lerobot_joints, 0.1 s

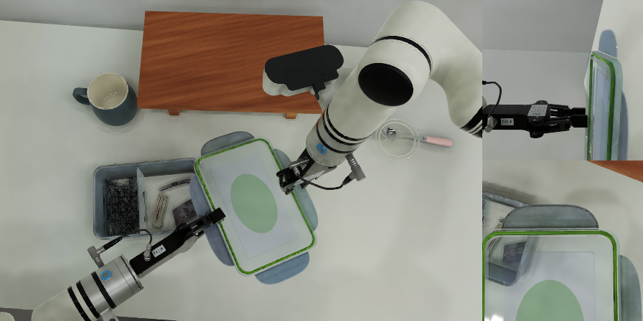R joints 70 83 -132 -78 88 83 35, 316 -99 194, -10 15 -98, 38 -91 -18, 22. L joints -8 -87 -13 -85 135 42 105, 263 26 196, 56 -81 -17, -10 14 -99, 11. Camera 149 2 851, 30 -2 -95, -1 -100 2
{"right_j1.pos": 69.9, "right_j2.pos": 83.1, "right_j3.pos": -132.1, "right_j4.pos": -78.4, "right_j5.pos": 87.6, "right_j6.pos": 83.3, "right_j7.pos": 34.6, "right_grip.pos": 35, "left_j1.pos": -8.3, "left_j2.pos": -87.2, "left_j3.pos": -13.0, "left_j4.pos": -85.2, "left_j5.pos": 134.5, "left_j6.pos": 41.6, "left_j7.pos": 104.9, "left_grip.pos": 18}

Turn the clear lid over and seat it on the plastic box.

{"right_j1.pos": 66.7, "right_j2.pos": 78.1, "right_j3.pos": -130.6, "right_j4.pos": -74.8, "right_j5.pos": 89.8, "right_j6.pos": 84.5, "right_j7.pos": 25.3, "right_grip.pos": 35, "left_j1.pos": -3.4, "left_j2.pos": -87.5, "left_j3.pos": -13.7, "left_j4.pos": -87.7, "left_j5.pos": 131.8, "left_j6.pos": 42.2, "left_j7.pos": 104.9, "left_grip.pos": 0}
